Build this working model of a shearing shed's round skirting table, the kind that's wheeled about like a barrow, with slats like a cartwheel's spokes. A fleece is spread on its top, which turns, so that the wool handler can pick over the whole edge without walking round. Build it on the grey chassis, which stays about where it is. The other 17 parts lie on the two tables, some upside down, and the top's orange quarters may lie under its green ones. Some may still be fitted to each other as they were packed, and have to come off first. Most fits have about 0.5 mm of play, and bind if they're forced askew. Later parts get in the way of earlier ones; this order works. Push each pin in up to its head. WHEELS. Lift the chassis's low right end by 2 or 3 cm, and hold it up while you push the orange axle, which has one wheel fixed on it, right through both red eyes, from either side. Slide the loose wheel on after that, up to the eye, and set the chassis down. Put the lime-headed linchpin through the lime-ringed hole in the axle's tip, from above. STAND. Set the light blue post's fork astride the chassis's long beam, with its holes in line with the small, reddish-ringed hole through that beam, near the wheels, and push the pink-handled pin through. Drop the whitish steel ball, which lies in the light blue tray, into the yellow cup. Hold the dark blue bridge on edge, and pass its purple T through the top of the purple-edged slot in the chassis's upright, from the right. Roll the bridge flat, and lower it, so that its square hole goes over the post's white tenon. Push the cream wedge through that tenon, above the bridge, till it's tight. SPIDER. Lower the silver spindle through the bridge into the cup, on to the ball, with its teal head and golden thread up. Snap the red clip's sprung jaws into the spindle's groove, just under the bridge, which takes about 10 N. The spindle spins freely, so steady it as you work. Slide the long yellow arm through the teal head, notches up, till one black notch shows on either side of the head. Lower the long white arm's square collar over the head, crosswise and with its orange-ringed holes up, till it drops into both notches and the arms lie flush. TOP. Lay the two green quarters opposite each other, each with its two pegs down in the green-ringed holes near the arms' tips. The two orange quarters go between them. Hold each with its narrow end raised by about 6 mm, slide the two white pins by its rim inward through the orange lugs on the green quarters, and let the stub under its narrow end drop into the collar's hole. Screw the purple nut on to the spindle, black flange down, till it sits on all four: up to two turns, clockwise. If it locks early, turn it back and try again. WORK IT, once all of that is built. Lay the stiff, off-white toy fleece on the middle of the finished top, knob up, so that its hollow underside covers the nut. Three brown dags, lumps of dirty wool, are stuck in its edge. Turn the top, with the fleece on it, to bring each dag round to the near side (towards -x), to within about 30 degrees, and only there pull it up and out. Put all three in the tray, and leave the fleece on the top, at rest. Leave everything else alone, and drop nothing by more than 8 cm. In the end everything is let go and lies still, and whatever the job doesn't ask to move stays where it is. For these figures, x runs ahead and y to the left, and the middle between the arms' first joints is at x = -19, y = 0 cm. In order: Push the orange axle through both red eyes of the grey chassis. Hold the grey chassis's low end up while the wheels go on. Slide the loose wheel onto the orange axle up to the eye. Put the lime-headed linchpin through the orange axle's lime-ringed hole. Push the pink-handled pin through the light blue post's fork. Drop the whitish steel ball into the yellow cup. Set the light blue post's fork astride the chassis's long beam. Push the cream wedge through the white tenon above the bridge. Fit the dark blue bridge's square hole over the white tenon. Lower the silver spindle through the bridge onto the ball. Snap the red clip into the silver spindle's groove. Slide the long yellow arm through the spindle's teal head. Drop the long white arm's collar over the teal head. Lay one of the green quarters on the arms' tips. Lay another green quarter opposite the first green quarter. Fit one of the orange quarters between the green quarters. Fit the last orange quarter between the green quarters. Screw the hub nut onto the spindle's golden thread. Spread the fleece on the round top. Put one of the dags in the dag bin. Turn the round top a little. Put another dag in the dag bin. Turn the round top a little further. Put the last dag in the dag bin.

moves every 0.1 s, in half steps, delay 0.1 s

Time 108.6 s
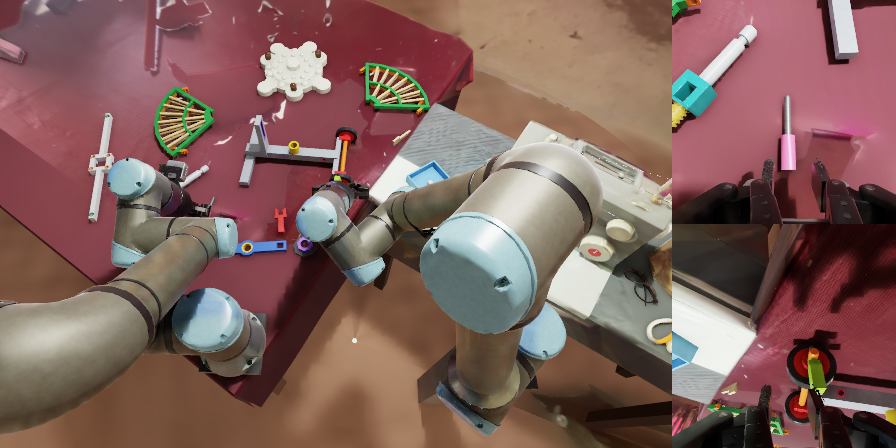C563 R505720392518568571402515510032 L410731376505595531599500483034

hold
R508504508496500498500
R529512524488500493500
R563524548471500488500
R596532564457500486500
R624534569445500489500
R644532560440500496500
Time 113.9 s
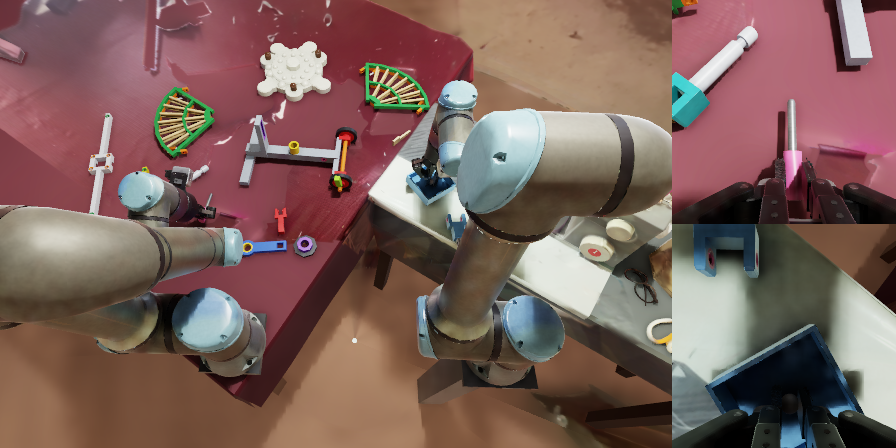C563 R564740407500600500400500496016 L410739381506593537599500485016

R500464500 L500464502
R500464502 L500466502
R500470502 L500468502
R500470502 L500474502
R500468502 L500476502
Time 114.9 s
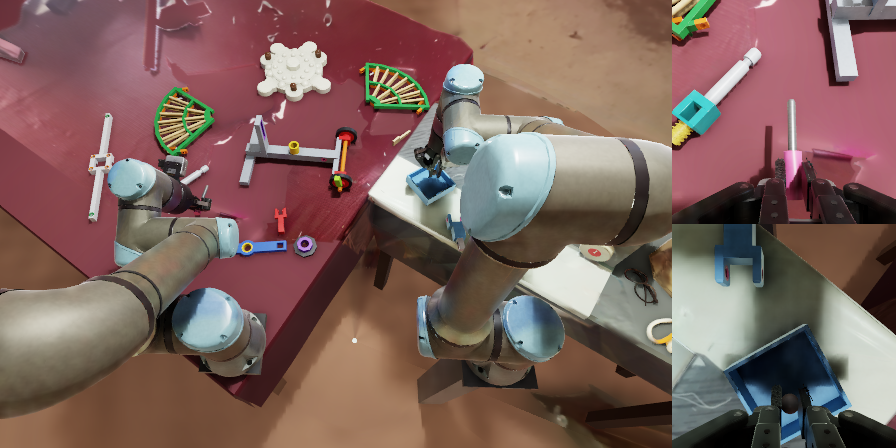C563 R564729407500600500400500496016 L410729381506593537599500485016

hold
R490496509
R466490530500502500490
R425482558500504500490
R383478583498508500490
R341476595498508500490
R303478594500510500490
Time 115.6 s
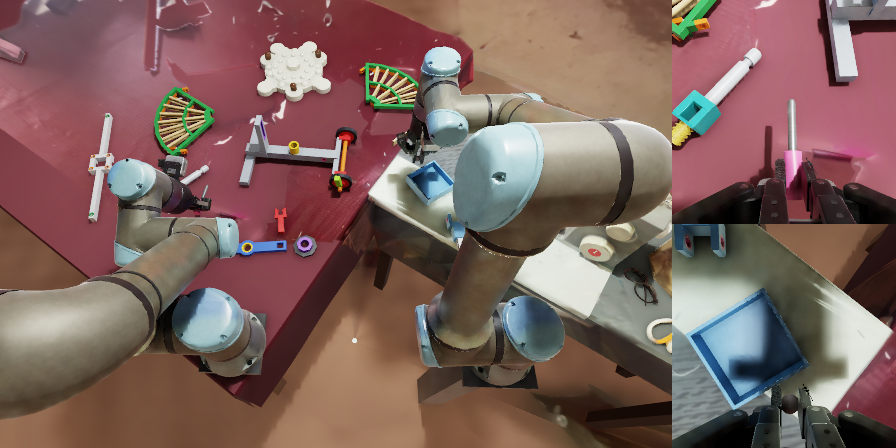C563 R549726418500600500400500499016 L410729381506593537599500485016

R272482580500510500490
R253488557500510498490
R247494533500510498490
R258500508500510500490
R289504488500508500490
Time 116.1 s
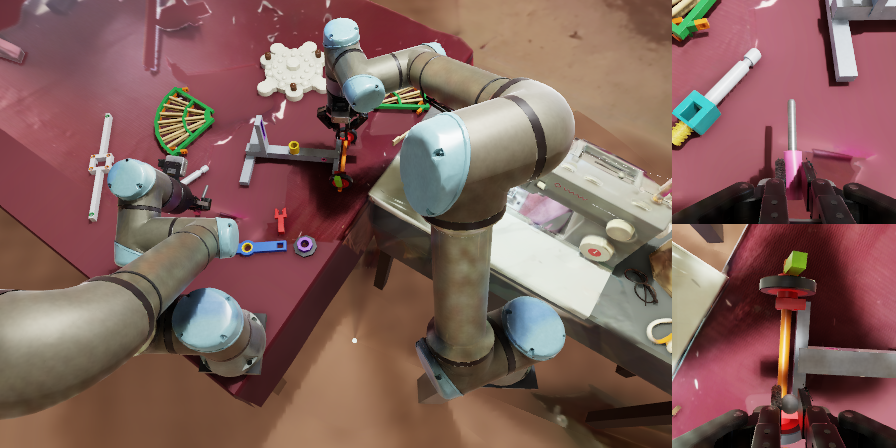C563 R497722433500600501400500507016 L410729381506593537599500485015

R335508480498506500490
R395508480
R453506491
R488504495
hold
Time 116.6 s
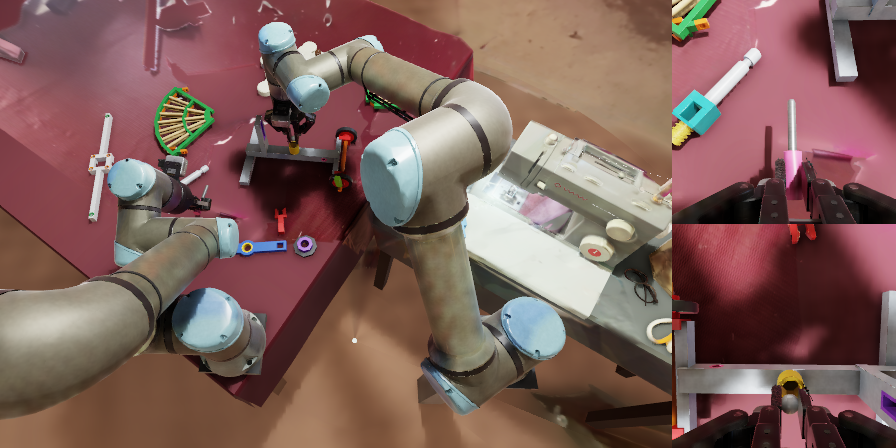C563 R469722430500600500401500510016 L410729381506593537599500485015

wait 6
R500502500
R500504500
R500508500
R498512500
R498518498
R498518498
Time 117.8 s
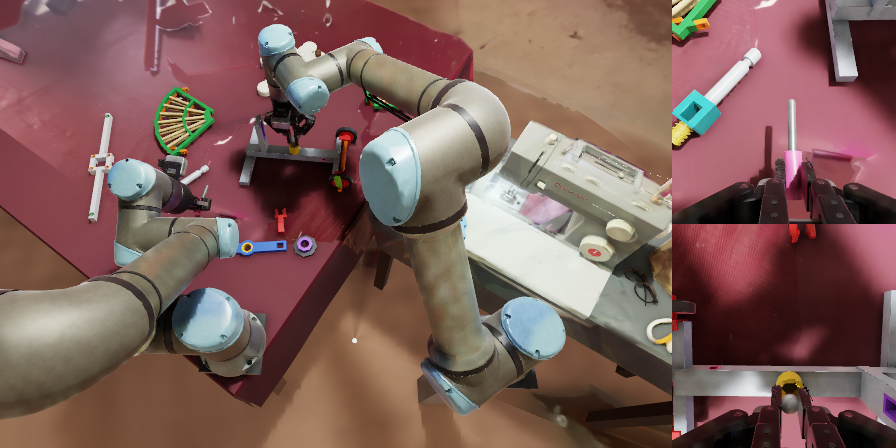C563 R469724430500600500401500510016 L410729381506593537599500485015

R500516498
R498512500
R500508500
R500504500
R500498500500500500514
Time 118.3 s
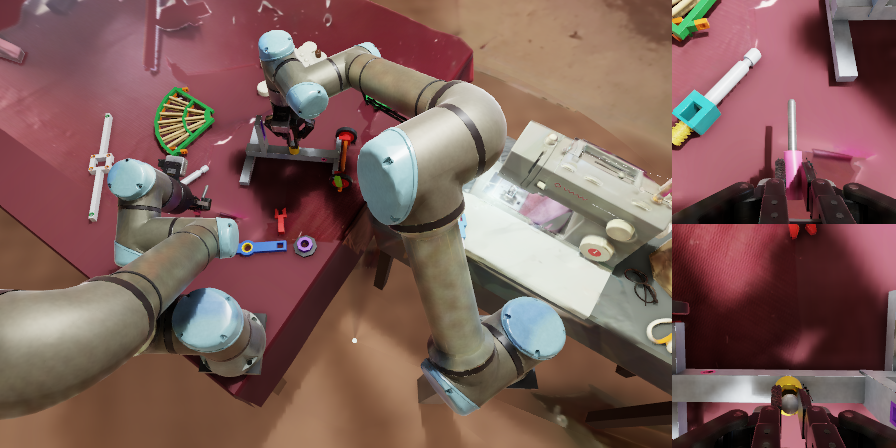C563 R468727430500600500401500510016 L410729381506593537599500485015

R500498500500500500508
R500498500500500500508
hold
hold
hold
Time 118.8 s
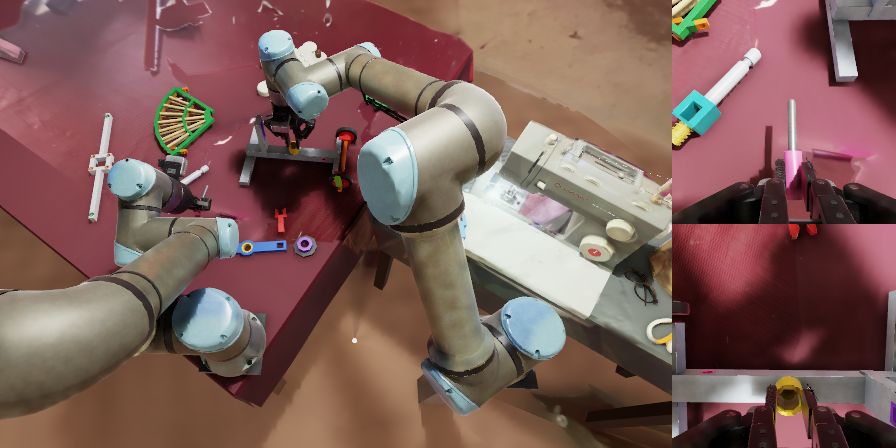C563 R469727430500600500401500510023 L410729381506593537599500485015

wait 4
R500492500
R500484500
R500474500
R500470500
R500466500
R502476498
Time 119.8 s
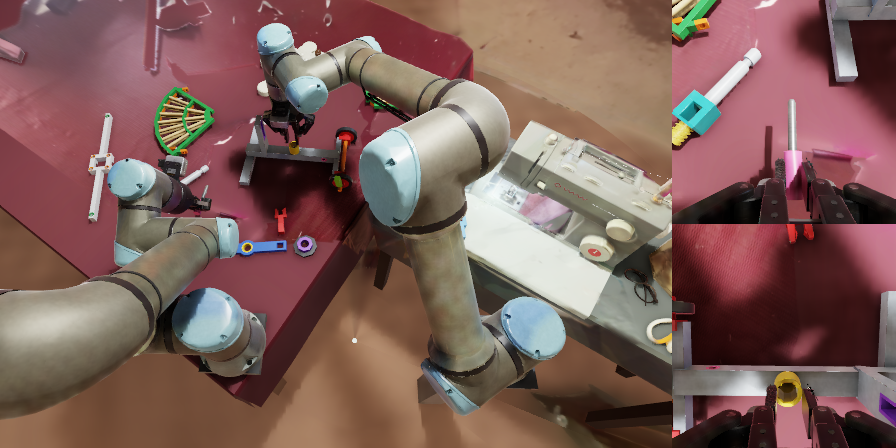C563 R468722430500600500401500510023 L410729381506593537599500485015

R502476498500500500515
R502474498500500500515
R502478500500500500514
R500482500500500500509
R500490500500500500508
